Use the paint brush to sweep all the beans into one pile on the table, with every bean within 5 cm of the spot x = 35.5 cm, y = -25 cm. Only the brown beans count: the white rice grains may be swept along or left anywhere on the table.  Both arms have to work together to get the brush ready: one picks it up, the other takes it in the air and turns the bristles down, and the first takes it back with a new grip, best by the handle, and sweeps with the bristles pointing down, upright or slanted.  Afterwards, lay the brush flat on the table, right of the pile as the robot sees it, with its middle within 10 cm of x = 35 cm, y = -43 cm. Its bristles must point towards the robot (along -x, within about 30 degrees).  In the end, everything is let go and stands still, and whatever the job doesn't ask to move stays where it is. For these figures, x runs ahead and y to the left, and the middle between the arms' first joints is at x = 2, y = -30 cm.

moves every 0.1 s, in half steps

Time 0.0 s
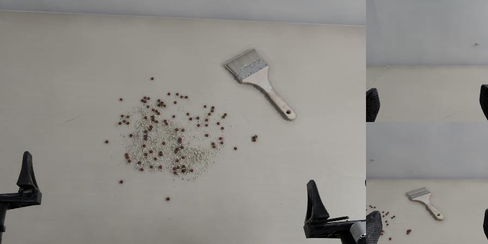C565 R572659293490511599599505509100 L421655301492506599600504508100

R500486504492500496460 L496492506497500514460
R501474510486500493460 L495486512492500531460
R499460518477498487463 L493476518490500543470
R497454526475498485481 L493468522493500548489
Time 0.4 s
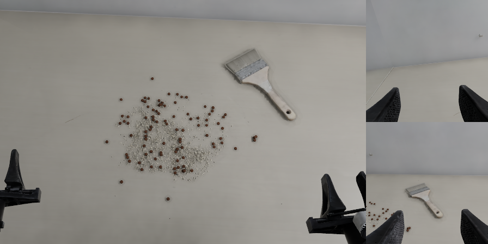C565 R572654295491520598600503509052 L420654303490509599598519508057

R496456534473498484493 L497464526493502550500
R496458538471496482500 L500462530495502550500
R497464544471496482500 L504460534497504550500
R495468550471496482500 L506458536499506550500
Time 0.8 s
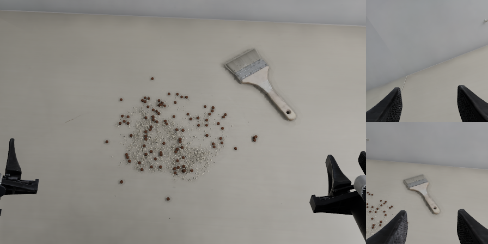C565 R571647301491535593599497511049 L420649308489510599589546505055

R495474556471494482500 L512456537501508550500
R495478560471494482500 L516456539501510548500
R494484566471492484500 L522458541501512548500
R492490569471494486500 L524460543503512546500
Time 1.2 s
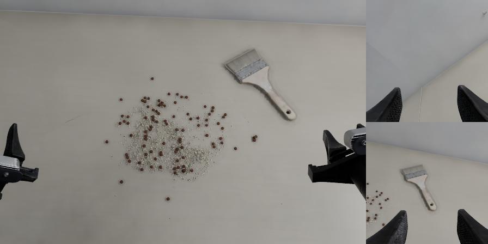C565 R570644309491549587598491515049 L423643313492508599574567501055

R492498573471494486500 L533462546505514546500
R492502575471494488500 L537460546507514544500
R492510577471492486500 L543460548509516544500
R490516579471490486500 L547460547509518544500
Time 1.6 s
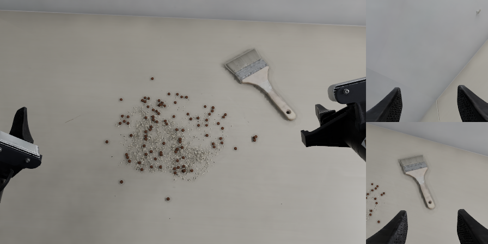C565 R568644323493565576597486521049 L429638321499506600552585495055

R489524581471490488500 L555464547509520544500
R489530581471490490500 L561466547510522541500
R488536579471490490500 L567472544510524541500
R488542577471490490500 L569474542512526539500
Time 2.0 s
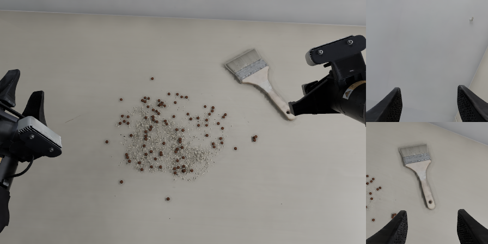C565 R566650337493577564594484529049 L439635328510504599528596493055

R490548573471490490500 L574480540512528537500
R490552571473490492500 L578484538512530535500
R490558567473488492500 L584490535512532535500
R490562563476488493500 L586496531510534533500
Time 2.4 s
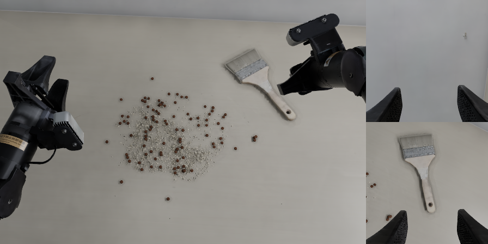C565 R564657347494585553592484536049 L449635334524505597507599493055

R491566559476488493500 L590500527510534531500
R491570555476490493500 L591504523510536531500
R493572550476490495500 L593512519510536529500
R495576546476490495500 L593516515510538527500
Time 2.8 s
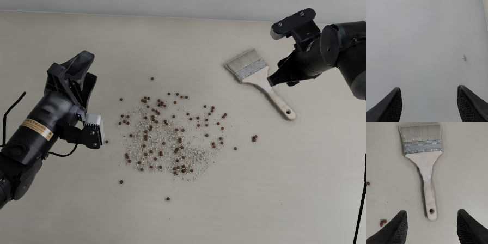C565 R562671358494592539589487544049 L465639338543509590484599498055

R494578542476490495500 L593524509508540528500
R494578538478490495500 L592526505507540526500
R499554524484494497500 L566516500505528516500
R499554520484492497500 L564522496505528516500
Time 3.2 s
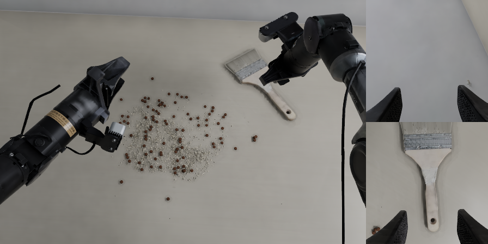C565 R561682363494596529586490550049 L477644338557515580469595505055

R497560522484492497500 L568528494505532516500
R499548516486494499500 L556522495503526512500
R499544510488496499500 L556524491503526512500
R500534506490496501500 L552524491501526512500
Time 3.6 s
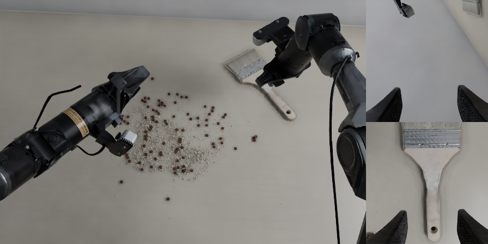C565 R560690366495597522584493553049 L485650337567520572461592510055

R500530508492496500500 L552524491501526512500
R500524506492496500500 L540516492500520508500
R502514502 L533514490500516504500
R504506500 L530512492500514502500
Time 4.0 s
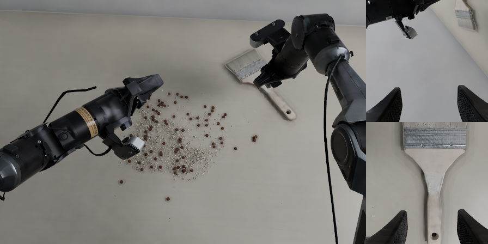C565 R560694367494598519583494555049 L490654336572525564457589515055

R506502500 L530512492500514502500
R504502500 L526510493500514502500
R504502498 L524508493500512502500
R504502498 L524506495500510502500
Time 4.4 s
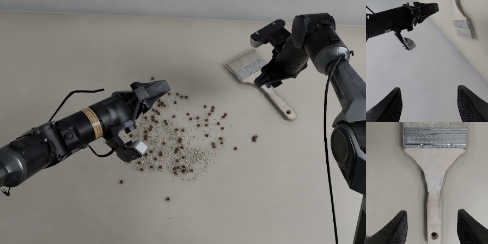C565 R560694367494598518583495555049 L493656335575527560455587517055

L522506495500510502500
L522506495500510502500
L516504497500508500500
L514500497
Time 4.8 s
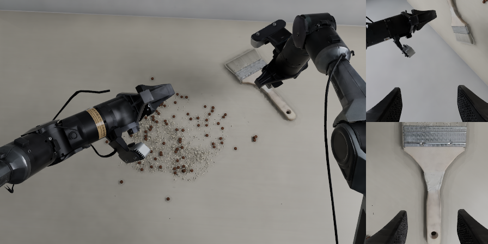C565 R560694367494598518583495555049 L495658334577529557453586519055

L510496499
L510494499
L508494500
L508494500
L508496500
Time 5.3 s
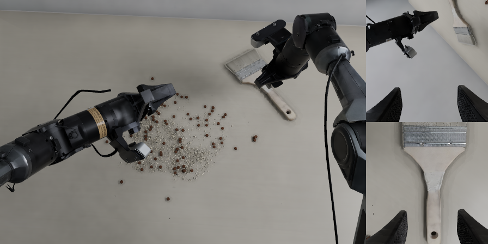C565 R560694367494598518583495555049 L495658334577528557454587520055

L506498500
hold
hold
hold
hold
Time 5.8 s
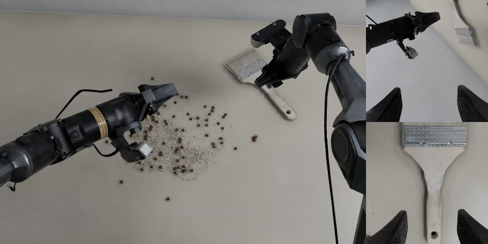C565 R560694367494598518583495555049 L496657334578528556455587520055

R502526504496502498485
R505552510490502499485
R505570512484502497492
R506570508484502497500
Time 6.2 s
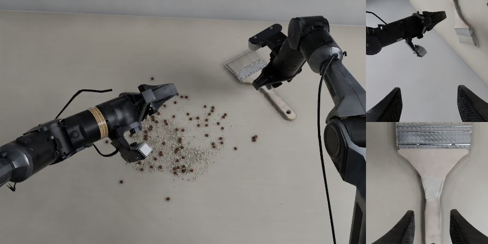C565 R560702369495599513583497555034 L496657334578528556455587520055

R506560506486504497500
R506536504492504498500
R506528504494502498500
R504524504
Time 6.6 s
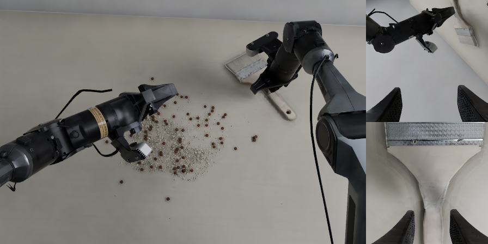C565 R561709369495600508584500554034 L496657334578528556455587520055

R504524504
R502522502
R502518502
R502518504
